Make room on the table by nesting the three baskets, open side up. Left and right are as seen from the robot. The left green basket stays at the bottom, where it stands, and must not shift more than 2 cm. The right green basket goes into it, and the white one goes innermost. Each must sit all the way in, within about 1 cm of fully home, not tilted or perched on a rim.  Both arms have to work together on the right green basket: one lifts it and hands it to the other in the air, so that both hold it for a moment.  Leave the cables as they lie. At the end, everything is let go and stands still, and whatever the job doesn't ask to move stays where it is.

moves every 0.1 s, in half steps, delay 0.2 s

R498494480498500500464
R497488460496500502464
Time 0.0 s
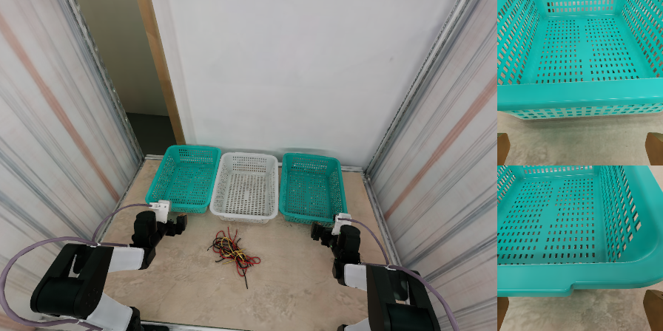C546 R580707364505546589599510489093 L428703376507544590600500492093

R495476444494500505480
R497460442494500505500
R498438458493502507500
R499428468485502507500
R508416495479502512500
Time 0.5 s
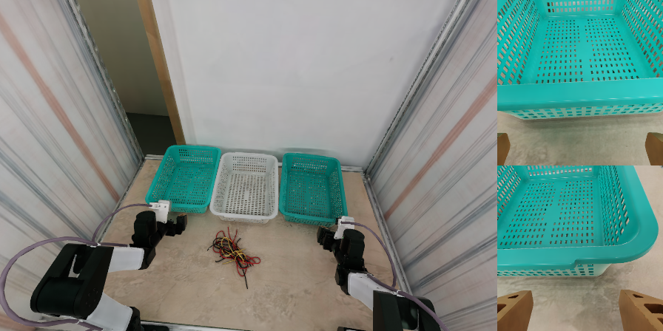C546 R580701357505546589599511489058 L428703376507544590600500492093

R520396522477502514500
R534432543477502514500
R536480549473500514500
R537528551469498517500
R535534555473498514500
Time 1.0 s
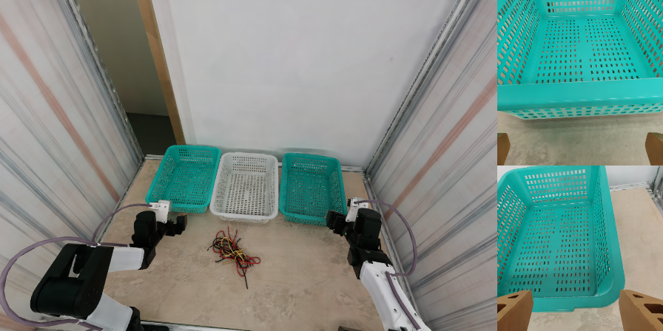C546 R584681362505550586598514486058 L428703376507544590600500492093

R538512567483498512500
R539496575491496509500
R541496575493496507500
R538500563493496507500
R531502554493496507500
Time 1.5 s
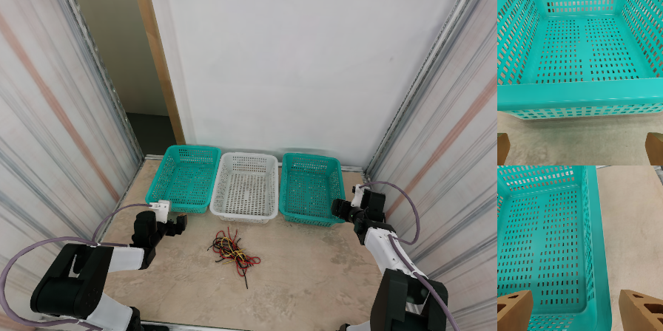C546 R592688374502564577596520482058 L428703376507544590600500492093

R524500544492496505500
R515498531494496503500
R514496525496496502500
R514498521496496502500
R516498523
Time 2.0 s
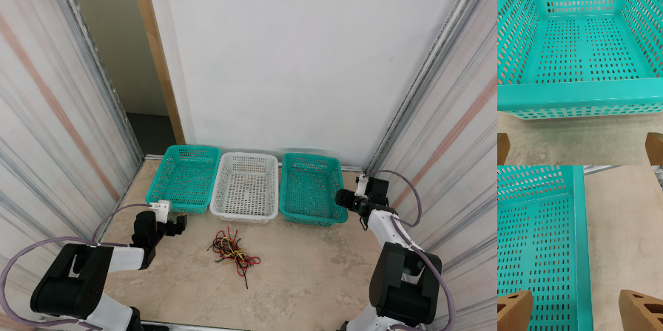C546 R597689383500567574596522481058 L428703376507544590600500492093

R514498523496498502500
R512496521
R512496521
R514496519496496502500
R513498515
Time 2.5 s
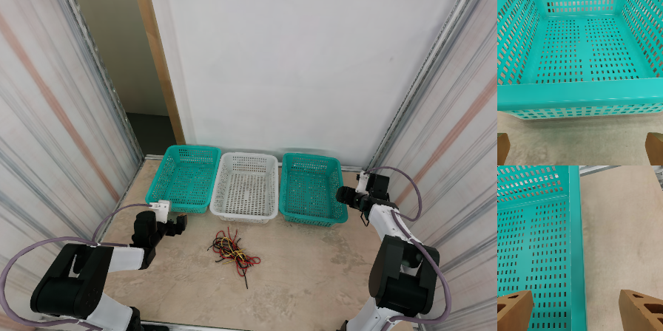C546 R599690387499569573595522480058 L428703376507544590600500492093

R509496511
R505496506
R503496506
R503494508
R505494508
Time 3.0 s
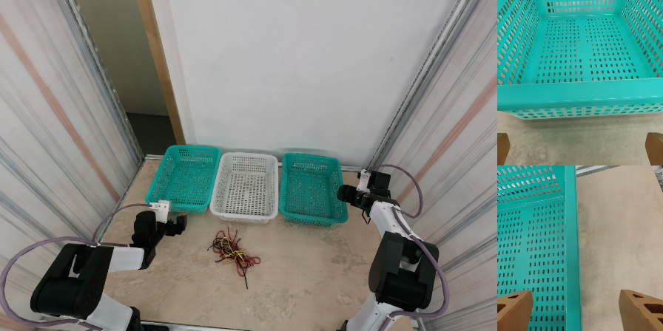C546 R601690388498570572595523480058 L428703376507544590600500492093

R505494508
R505494508
R505494508
R505494508
R505494508
R505494508
R505494506
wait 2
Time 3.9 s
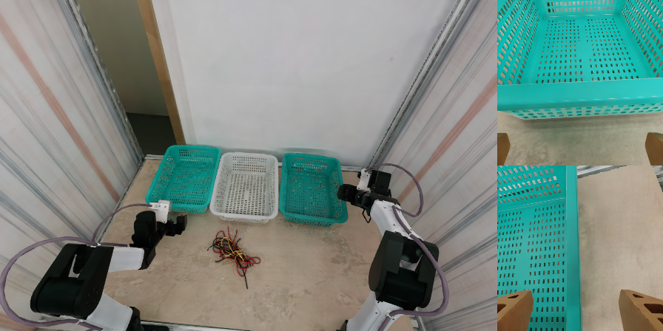C546 R601690389497570572596523481058 L428703376507544590600500492093

hold
hold
hold
R497516516
R497532530
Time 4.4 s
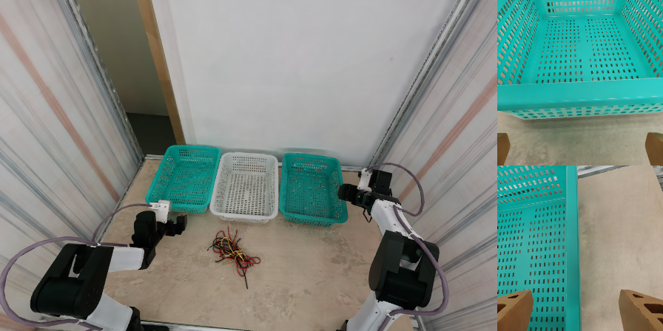C546 R601690389497570571596523482058 L428703376507544590600500492093

R495544539
R494538543
R494520545510502497500
R494500543514502495500
R496492541514502495500
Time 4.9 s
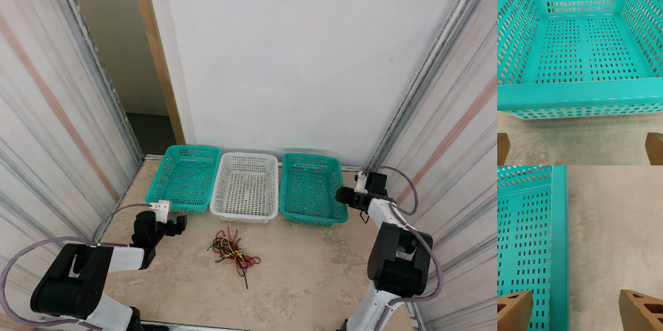C546 R601699391495574567595524481058 L428703376507544590600500492093

R497492538512504495500
R497496536510504495500
R497500532510504497500
R497502530508504497500
R497502530508504497500
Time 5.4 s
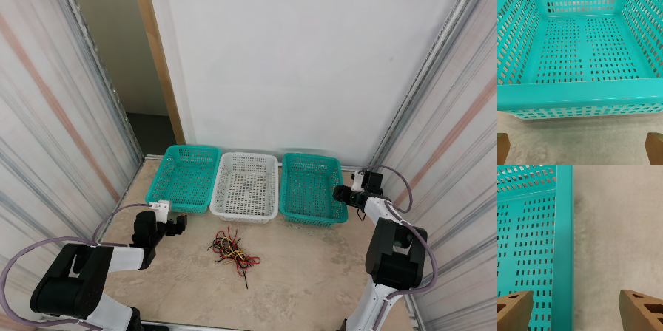C546 R601701396495572569596524483058 L428703376507544590600500492093

R497498530510504497500
R496494524510504497500
R496490520510504497500
R498488518508506497500
R498488518508506497500
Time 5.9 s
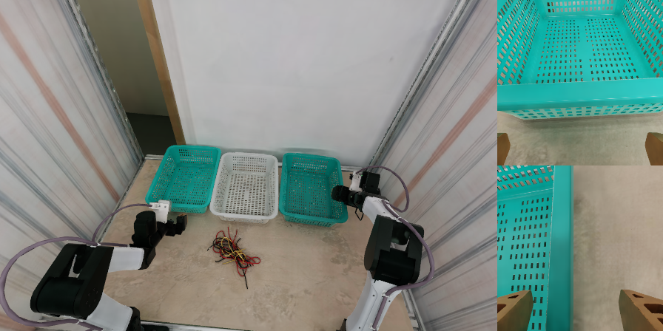C546 R601704398494572569596524483058 L428703376507544590600500492093

R495490516508506497500
R495490516508504497500
R497490516508504497500
R497490516508504497500
R497490516508504495500
R497490516508506495500
R497490516508506495500
R497490516508504497500
R497492514506504497500
R499492514506504497500
R499490514506506497500
R499492514506506497500
R499492514506506497500
R499492514506504497500
R497492514506504497500
R497492514506504497500
R497494512506506497500
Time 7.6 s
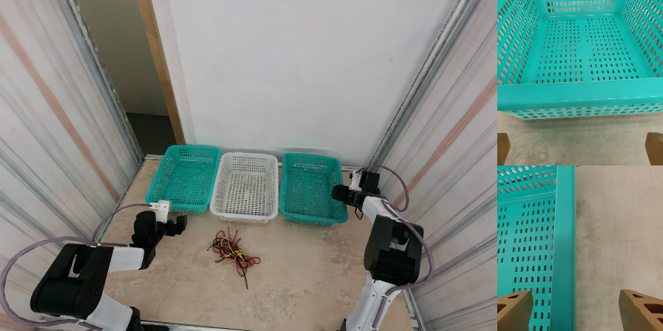C546 R600703398494572570596524483058 L428703376507544590600500492093

R497494512506504497500
R497494512506504497500
R497494512506504497500
R499494512506506497500
R499494512506504497460
R499494512506504497460
R499496510504504498460
R499496510504504498480
R501498508504506498487
R501498508504506498487
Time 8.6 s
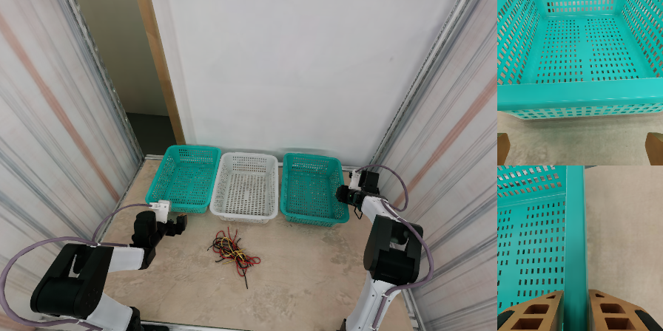C546 R600702399495571570596524484013 L428703376507544590600500492093

R501498508504504498487
R502474502504504498490
R502448498504504500490
R503420492504504500490 L499490488498500500465
R503392488506504501490 L498480476498500498465
R501378484508504501490 L497472468498500498481
R500340480512502503490 L499448468496500496500
R501348488518502500490 L500464476494500497500
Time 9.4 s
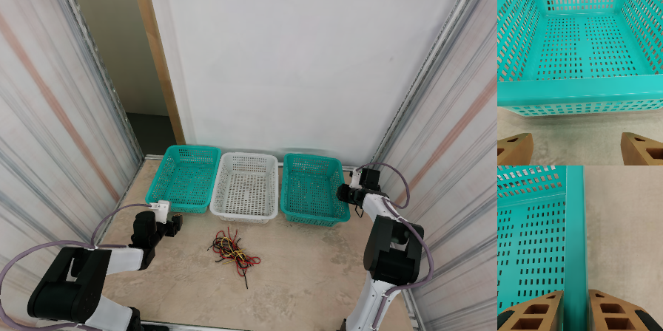C546 R600701398494574567595524482013 L428701374507544590600500492059

R503324486522502502490 L500452480490500495500
R499358488520500502490 L501466490492500495500
R494346480518500504490 L504426496491500493500
R488328475519498506490 L504396498491500489500
R486348477519498506490 L504408500493500491500
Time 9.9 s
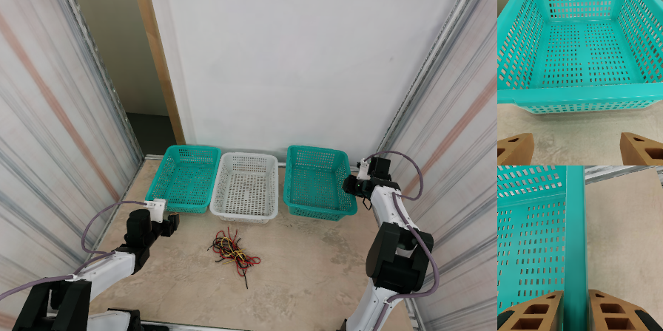C546 R602685396496574568595523481013 L427693370507546588600500492058

R454340478521496506490 L502400496491500489500
R424344477519494506490 L501410486481500488500
R430372480517494507490 L501432486481500490500
R415394487516494505490 L505422488487500489500
R411416488514498505490 L509432483485500487500
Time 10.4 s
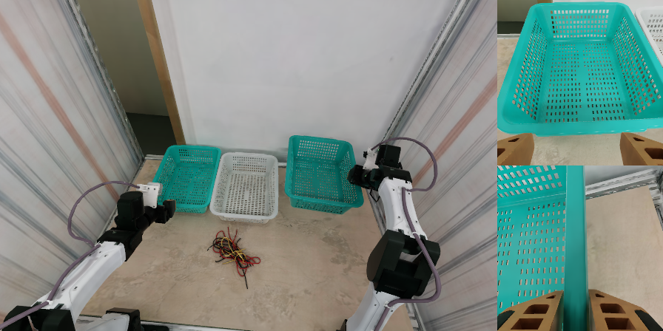C546 R599669394494573568595524482013 L428674372508548587600497492058

R403426490514500503490 L511420487485500487500
R427428492516502503490 L509436491489500489500
R429430492516502503490 L522448498487500489500
R431434492516504503490 L536462503481500488500
R421440493516506501490 L545446510479500486500
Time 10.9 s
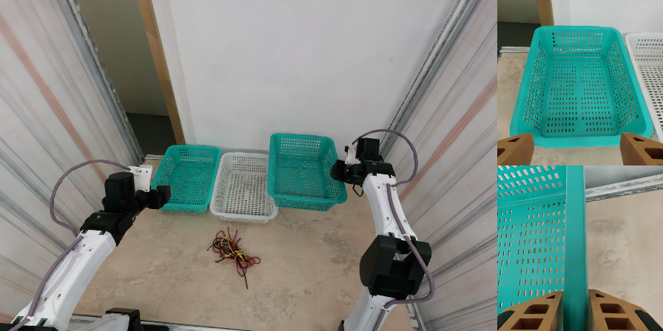C546 R582665394490573567596524488013 L428657372509550586600494493058

R407440492516504503490 L558442519483498485500
R401440493516502503490 L562456523483496487500
R407440494516504503490 L568476524481494488500
R415440495516506503490 L567494528479492490500
R418442499516508505490 L567498530481488492500
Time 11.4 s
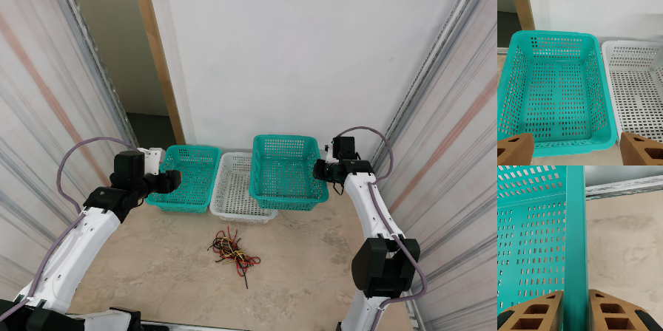C546 R565665395489574566597522491013 L440646377517556581598486489058

R418442503518508504490 L567498534483488491500
R446440505518508504490 L540498523489488493500
R447442511519508506490 L536498523489488493500
R451446514517510507490 L536498521492488495500
R449452516514510505490 L547494528492490495500
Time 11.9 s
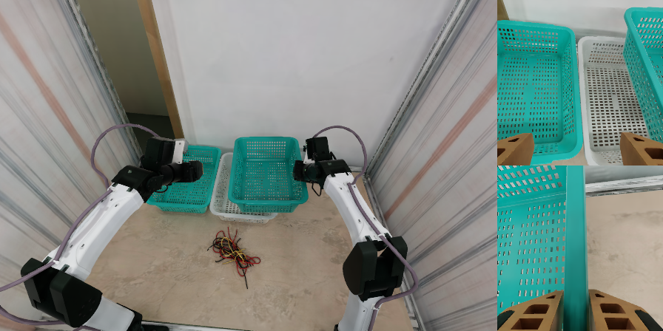C546 R548665393488574566598520494013 L455646383519563575598481491058

R445462515512508505490 L546500524492492495500
R459468512510506505490 L525502516492492497500
R471468509511508507490 L515500513494490497500
R479462510513508507490 L515498511496492498500
R479458512515508507490 L517496511496492498500
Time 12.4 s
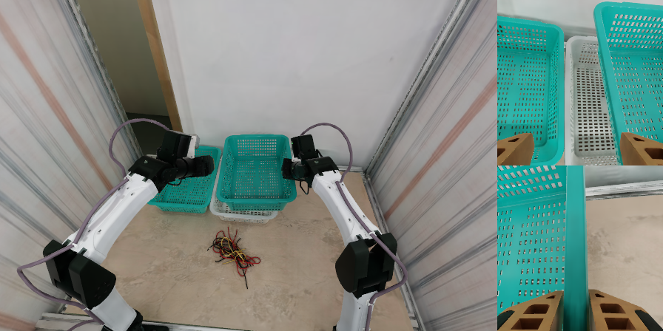C546 R539664394489574566598519495013 L464646388520565573597478493058

R473456514515508507490 L517498511496494498500
R471458513515506507490 L515500511496494498500
R473460512515506507490 L513502511496494498500
R477462510513506507490 L513500511496494498500
R481462512515508507490 L511500509496494498500
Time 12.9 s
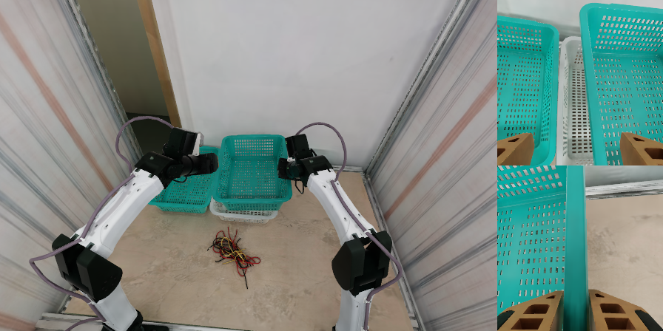C546 R536664395489574566598519495013 L467645390520566572597477494058

R487460513515508507490 L506500505496494500500
R489460511515508507490 L502500502498494500500
R493460513515508509490 L500502502498494500500
R493458513515508509490 L500502502498494500500
R491458513515506509490 L498502502498494500500
